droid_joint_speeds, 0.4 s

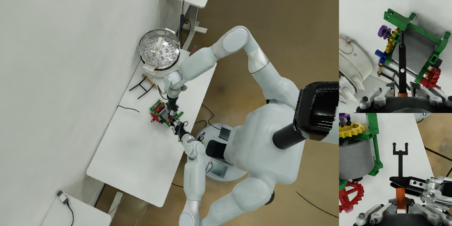R joints 50 66 -112 84 -71 27 36, 474 6 210, -13 57 -81, -81 42 42, 15. L joints 13 -40 55 -121 76 7 43, 464 -4 178, 66 -47 -59, 16 85 -50, 27. Camera 390 213 1336, 9 -21 -97, -93 -37 0

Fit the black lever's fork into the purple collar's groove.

[0.00, 0.00, 0.00, 0.00, 0.00, 0.00, 0.00, 1.00, 0.00, 0.00, 0.00, 0.00, 0.00, 0.01, 0.01, 1.00]
